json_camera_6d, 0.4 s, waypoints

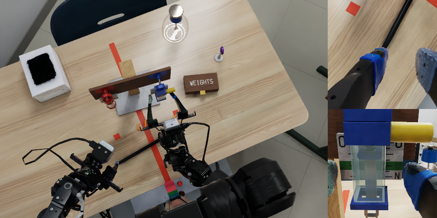R -10 -44 944, -27 -96 -4, 96 -27 7, 51. L -149 149 930, 36 -22 91, 83 51 -21, 23. Camera 1105, 0 -23 -97
{"right": {"position": [-0.010, -0.044, 0.944], "rotation": [0.077, 0.015, -0.997, 0.959, -0.274, 0.070], "gripper": 0.051}, "left": {"position": [-0.149, 0.149, 0.930], "rotation": [0.419, -0.829, -0.369, 0.832, 0.514, -0.209], "gripper": 0.023}}

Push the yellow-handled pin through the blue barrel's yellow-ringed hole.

{"right": {"position": [-0.011, -0.057, 0.948], "rotation": [0.075, 0.014, -0.997, 0.960, -0.272, 0.068], "gripper": 0.037}, "left": {"position": [-0.149, 0.149, 0.931], "rotation": [0.419, -0.830, -0.369, 0.832, 0.514, -0.209], "gripper": 0.024}}
